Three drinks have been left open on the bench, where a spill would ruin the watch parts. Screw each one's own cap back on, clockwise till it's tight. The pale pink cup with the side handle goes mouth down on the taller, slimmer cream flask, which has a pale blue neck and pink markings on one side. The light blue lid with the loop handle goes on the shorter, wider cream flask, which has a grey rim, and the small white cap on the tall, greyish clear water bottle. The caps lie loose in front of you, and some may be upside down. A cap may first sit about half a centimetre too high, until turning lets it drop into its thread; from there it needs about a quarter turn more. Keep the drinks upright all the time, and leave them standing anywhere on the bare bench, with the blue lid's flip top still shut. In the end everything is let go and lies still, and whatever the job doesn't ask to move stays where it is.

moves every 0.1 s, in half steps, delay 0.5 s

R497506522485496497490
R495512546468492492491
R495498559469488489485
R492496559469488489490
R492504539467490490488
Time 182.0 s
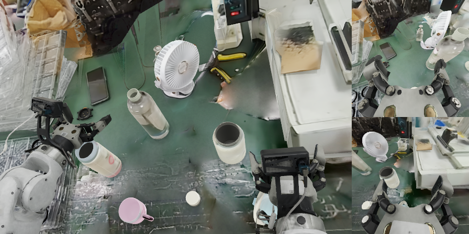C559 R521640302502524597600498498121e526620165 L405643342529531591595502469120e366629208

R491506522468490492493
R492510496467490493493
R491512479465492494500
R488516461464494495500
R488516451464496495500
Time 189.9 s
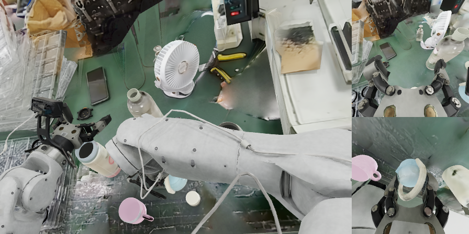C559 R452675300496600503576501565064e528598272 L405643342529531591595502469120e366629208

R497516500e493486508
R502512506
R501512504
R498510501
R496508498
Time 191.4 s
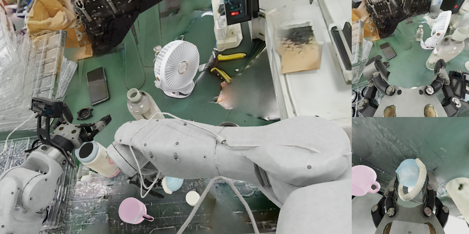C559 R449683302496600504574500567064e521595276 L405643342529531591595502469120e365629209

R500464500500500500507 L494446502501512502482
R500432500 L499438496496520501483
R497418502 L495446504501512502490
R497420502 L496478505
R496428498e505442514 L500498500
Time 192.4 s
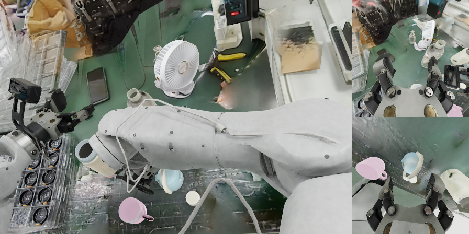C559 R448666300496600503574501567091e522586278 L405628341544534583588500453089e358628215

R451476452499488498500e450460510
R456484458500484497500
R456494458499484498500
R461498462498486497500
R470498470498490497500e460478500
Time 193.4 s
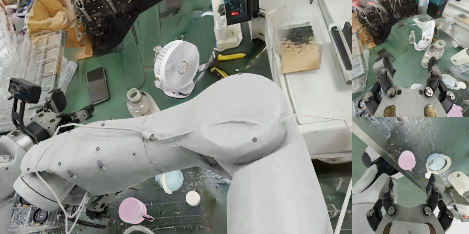C559 R425657279499600500558501582091e503575282 L405628341544534583588500453089e358628215

R499514498499496498500
R500514500
R500516500
R502510499e496492501
R500504497e496488501
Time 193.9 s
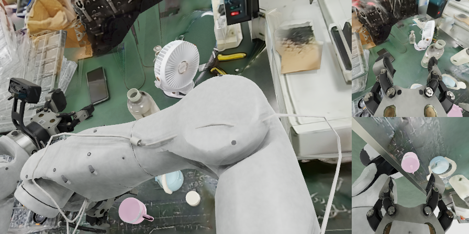C559 R425661279500600501555500584091e500575282 L405628341544534583588500453089e358628215

hold
hold
hold
hold
hold
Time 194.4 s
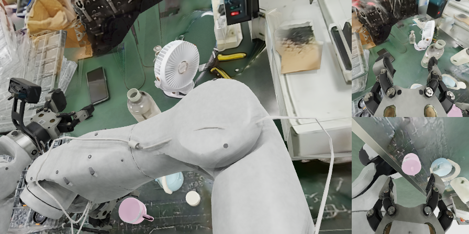C559 R425664279500600500554500584091e498576282 L405628341544534583588500453089e358628215

hold
R504526502500498500500
R505554504
R506562501 L500500500482486466500
R502558496 L500500500463472432500
R500542497498498501489 L497498502459466420500
R500530497497498500489e502534493 L497498502459466420500
R500514500500500500460e504526495 L507496490468484442500
R499506496498502501460 L515492476480504460500
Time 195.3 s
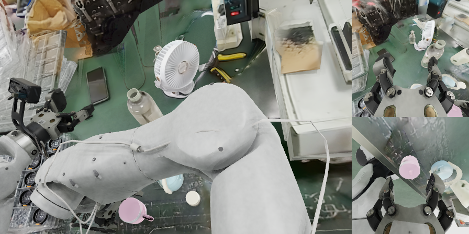C559 R425672280500600501553500585091e498579281 L405628341545535582589488456089e361629215

R499500498500502500460 L514488472483508468500
R500500500500502500460 L514490472481508469500
R500484500500500500460 L518488471480510470500
R500466500500500500460 L517490472480508470500
R506444505501500512490 L515490473481508472500
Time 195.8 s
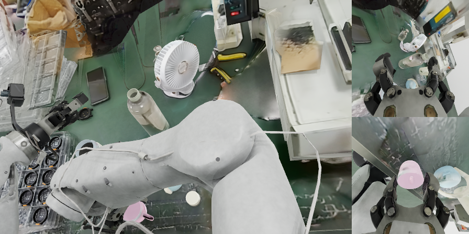C559 R425678280500600500552500586068e497584280 L408627338552533579569430484089e376633214

R514432509503500523490 L515492473481508475500
R514450509503502518490e570494502 L509496483485506484500
R517456509504502525490e582506492 L511494481484508482500e484498502
R520452507504500535490 L516492475476510475500e477498503
R530446513505502539490 L517496469473512475500
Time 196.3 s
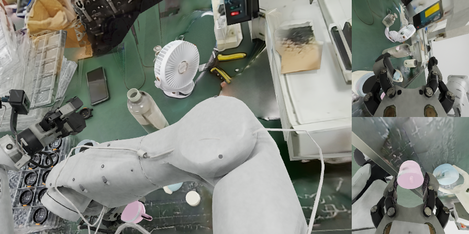C559 R426673279497600500551502586068e502583281 L413624330568530568546411493089e378634215

R530446513505502539490 L517494469473512475500
R531448514505502539490 L517492472473512478500e471496502
R530448513505500539490 L518490471473512478500e460494500
R531446511505502539490 L518498468470514480500
R531448514505502539490e591522425 L520498467468514482500
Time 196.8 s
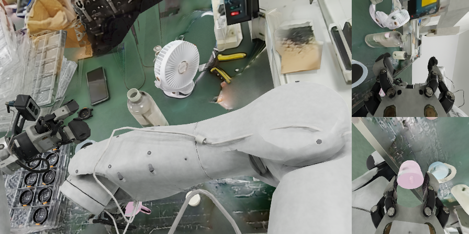C559 R430659282470595504550512586068e525582278 L417621323579526555526404507089e376634216

R531448514506502538490e582522420 L521492469470514480500
R531450514505504539490 L523490470470514480500e462492504
R531448511505502539490 L521492471469514483500e452488504
R534450514504502538490 L519502465467516487500
R532450516504502538490 L520498467466518486500
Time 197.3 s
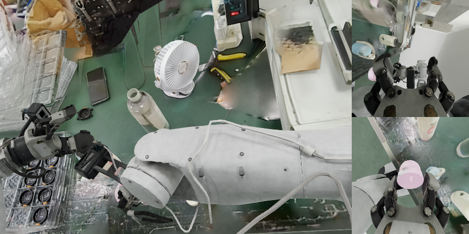C559 R437645286438578508542525587068e551583264 L422618315590521539509405530089e371633217

R533450517504504538490 L521494469467518487500e457488513
R535452519505504536490 L521492471467518490500e398460515
R533452517505504536490 L521502469467518493500
R533454517504502538490 L523510467464520495500
R532456516504502535490e509516466 L524506469465518494500e426454532
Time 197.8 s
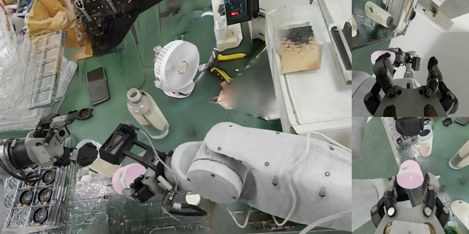C559 R444631288414550511531534589068e566586246 L427615307597514521500416555089e362630219

R521476514503504520490e505514476 L514510482480512500500
R517480509502502519490 L513508487484510499500
R516474508503500520490 L516502491482510496500
R520478513503502518490 L516506491483510498500e473478531
R514482509502502516490 L514506492486508498500e475478527
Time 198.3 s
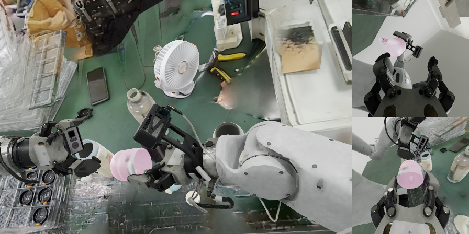C559 R451618292402518513519539590068e571586235 L433611299600506503502436577089e345623224

R509492506500502507490 L508508494491506502500
R504498502517500499490 L509506496491506502500
R503498500532500496490 L513504497487508500500
R501500502535502496490 L516504498486508498500e484482532
R501500502536502495490 L513506497487508500500e483478533
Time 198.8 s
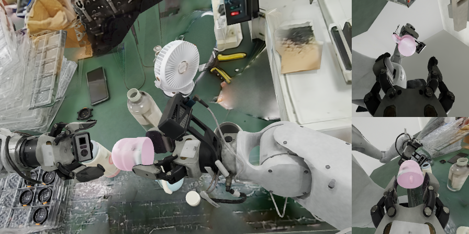C559 R455611294401501514513540591068e572588232 L436611297600502494506446584089e338617230

R500498500536500495490 L513508497488508501500
R501498502523500497490 L510506500491506502500
R501498502548500494490 L504504499e482478519
R501500502584502488490 L502506499e473468518
R500498500594500488490e497522487 L500510497
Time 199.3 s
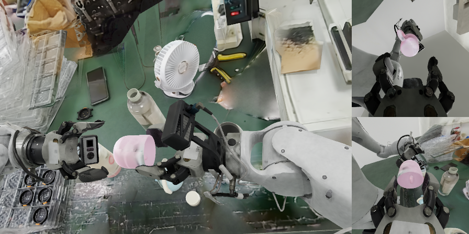C559 R455612294401500514514515598068e572590231 L439610296599500487511455588089e335614236

R500498497594500488490e496522488 L502506499
R498496501593500489490 Le481472515
R499498498591498488490 Le473460521
R499496498552500493490 L499506498
R500498500512500499490
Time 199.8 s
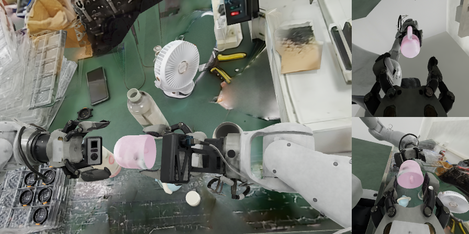C559 R455612294401501514512456589068e571591230 L440611296599500485514458590089e332610241

hold
hold
hold
hold
hold
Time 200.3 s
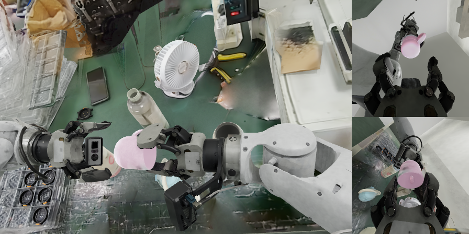C559 R455611294401500514507414550068e571593228 L441611296599500484514458590089e330606243

hold
hold
hold
L526500498500496497500
L551500494500492493500
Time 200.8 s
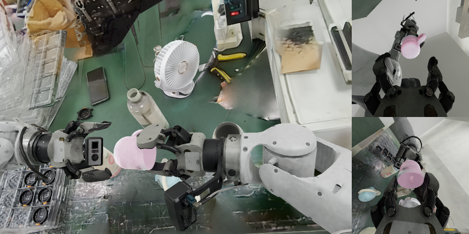C559 R455611294401500514507414550068e571593228 L440611296599500485514458590089e330606243

L559496485498496494500e518516514
L555498486e513506523
L537498489501502502490
L527496492502502499490
L515496496502502499460
L506498498500502500460e499496508
L500502500500500500460e495492506
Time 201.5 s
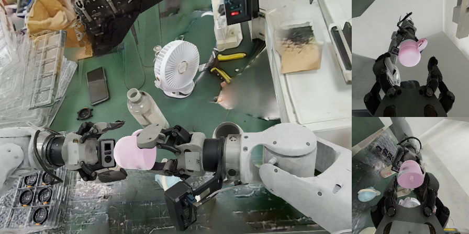C559 R455611294401500514507414550068e571593228 L451612295599498489509459591089e332609244

L500502500500500500460
L500500500500500500460
L500500500500500500460
R499500498500500500521
R499500498500500500521
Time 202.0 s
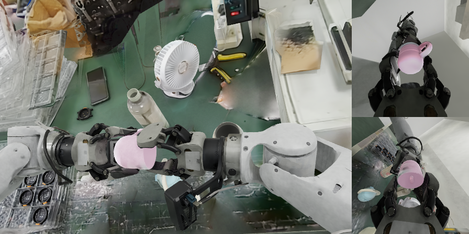C559 R455611294401500514507413550068e571593228 L454611294599498488510458590064e334610247

R500500500500500500517
hold
hold
hold
hold
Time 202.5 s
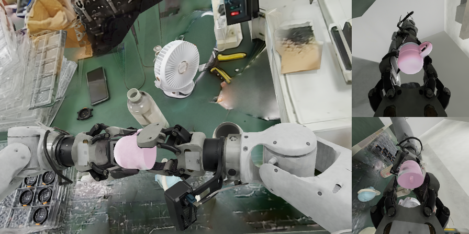C559 R455611294401500514507413550085e571593228 L454611294599498488510458590064e333609247

R520502497
R539500495
R532502498 L482510506503500518490
R511500501 L463520514507500532490e462440519
L453516521514500537490e455424524
L453520518513502540490
R516508498497504502500 L454518515512504539490
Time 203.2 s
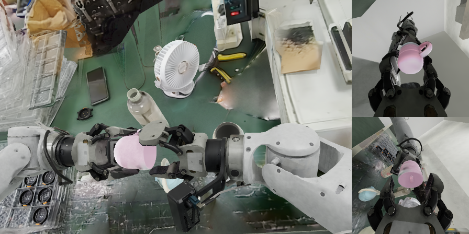C559 R459611293401500513507413550087e572592227 L454611294599498488510458590064e332607248

R532516496491506504500 L455516517511502537490
R499534498484510505500 L461514518510502533490e482444519
R461544505480514507500 L467510516509502528490e486446521
R442542497479510511500 L470512513508502527490
R440540498479510511506 L470512510507504525490
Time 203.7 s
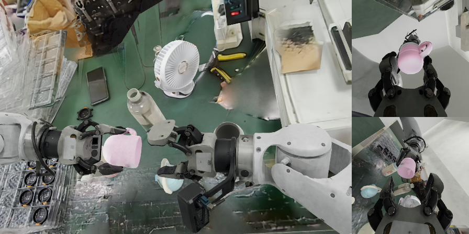C559 R461611293401499515508414550087e572592225 L443618298594531488525457587064e325595252

R440544501479512511506 L470512510507504525490
R442544499480512513500 L470512513507502525490e495460516
R442544499480510513500 L468512514508502527490e494442522
R440544501478510514500e456564506 L467512516508502527490
R441544502480510513500e453564501 L470510513508504527490
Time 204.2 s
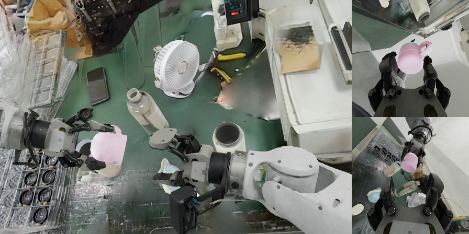C559 R454621295404496526520424561089e569598226 L434622302583555489538460584064e322584256

R441544502480512513506 L467512513508504527490
R441542505479512516506 L465512517508504527490
R440542501479510516500 L467512516507502525490
R440546501481510515500 L468510517508502527490
R441546502481510515500 L468512514506504528490
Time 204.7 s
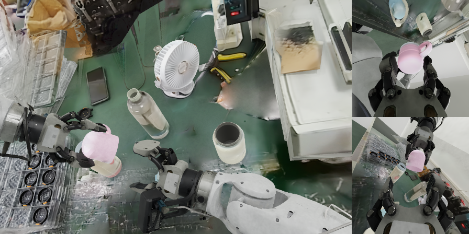C559 R439632295408490537535439571092e560611229 L426626305567573491548466581064e322573260

R443546501481510515500 L469510516506504528490
R444546503481510515505 L466512518506504528490
R442550504479510516505 L465514517506504528490
R446548506481510515500e424538480 L467514516505502526490
R453554508479512511500e429532476 L465514514505504526490
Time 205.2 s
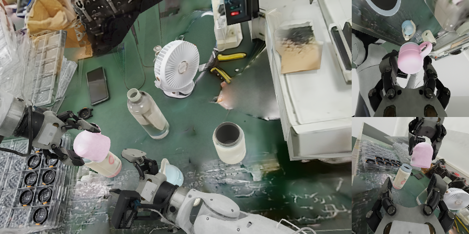C559 R425642297414486549550457575097e545625230 L417629308548587493557474578064e324559266

R460560513474514509500 L464516515505504529490
R467552510479512506500 L468512514505504526490
R487552515479512499500 L467514513505504526490
R502554519477510493500 L465514514503504528490
R506548518478510491500 L470514513504504525490e551448521
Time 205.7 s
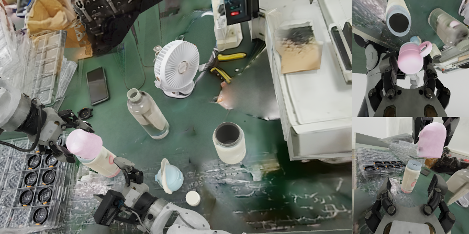C559 R412654299422485560562478575102e529634227 L409633311526597496564486575064e331546272

R503524510489506496500 L482506509504502515490e541454511
R498520507494504502500 L490500503502500506490
R498524507492506503500 L497500502
R496526505492504503500 Le521474501
R496520505495504504500 Le528466501
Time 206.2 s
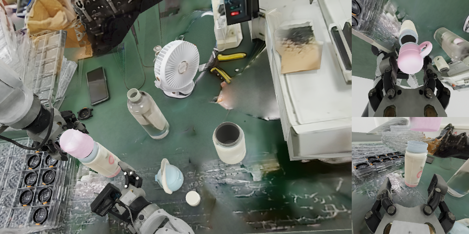C559 R409669303428500570570491571102e519638225 L401637315503600499569499573064e339537277

R498518504 L494498502
R497514502496502501500
R498514504494504502500 Le530468500
R498512504495504504500 Le540460500
R497512502 L494498502
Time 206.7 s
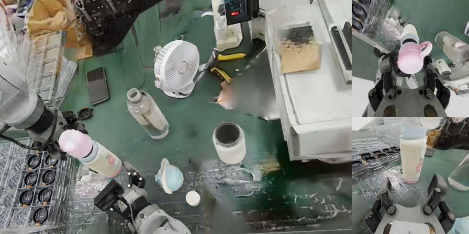C559 R409674305431503573573496569102e516638224 L400637315500600500569500573064e345530278

R498506501
Le517484499
Le517484499
hold
hold
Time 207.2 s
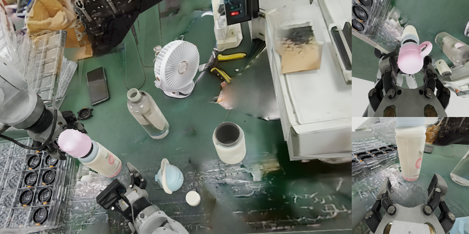C559 R409678306433504574574500567102e513639224 L400637315500600500569500573064e349525278

hold
hold
hold
hold
hold
